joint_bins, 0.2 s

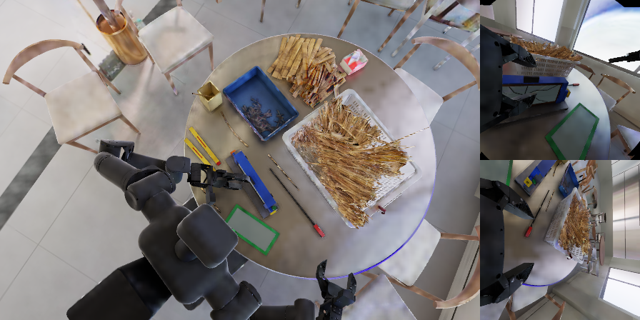R joints 13 -11 -45 -133 17 51 80, 383 -428 263, 76 34 -56, 40 -91 0, 108. L joints 35 58 -20 -141 -44 12 -13, 292 79 187, 61 -63 -47, -57 5 -82, 71. Camera 182 -24 1450, 13 16 -98, 78 -62 0

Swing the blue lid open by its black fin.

128 128 128 128 128 128 128 255 120 124 125 134 129 126 125 95
